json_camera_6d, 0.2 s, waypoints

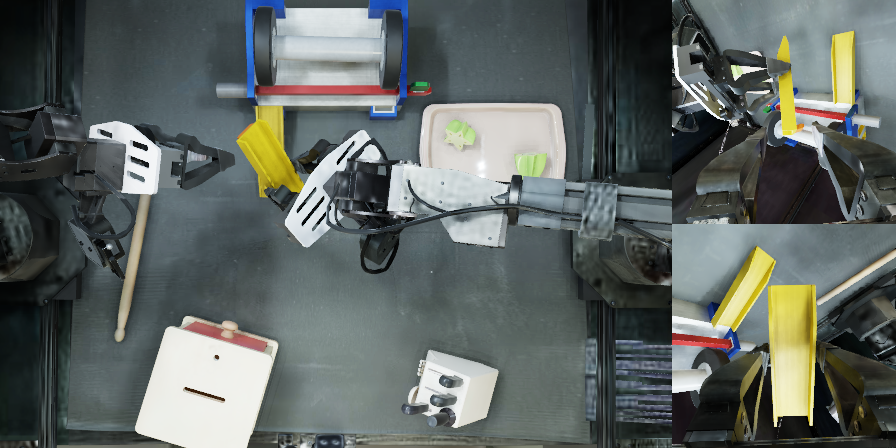R -68 -57 695, -60 -9 79, -59 73 -36, 40. L -137 -77 612, 68 -1 73, -71 -26 65, 42. Camera 854, 1 -3 -100
{"right": {"position": [-0.068, -0.057, 0.695], "rotation": [0.543, 0.682, 0.490, -0.586, 0.726, -0.361], "gripper": 0.040}, "left": {"position": [-0.137, -0.077, 0.612], "rotation": [-0.180, 0.966, 0.184, -0.712, -0.258, 0.654], "gripper": 0.042}}

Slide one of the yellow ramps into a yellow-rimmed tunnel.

{"right": {"position": [-0.068, -0.057, 0.695], "rotation": [0.543, 0.682, 0.490, -0.586, 0.726, -0.361], "gripper": 0.028}, "left": {"position": [-0.137, -0.082, 0.615], "rotation": [-0.167, 0.967, 0.190, -0.715, -0.252, 0.653], "gripper": 0.042}}
